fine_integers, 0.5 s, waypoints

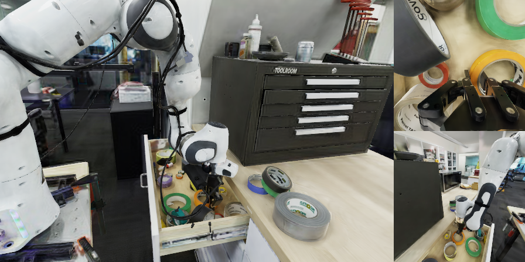R 547 39 -138, -1 0 -100, 10 99 0, 20. Camera 166 -535 443, 44 82 -36, 89 -46 4
54734,3853,-13845,-1566,-31292,-50,1955

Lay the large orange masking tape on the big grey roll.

52355,2419,5179,-1419,-31360,-41,2
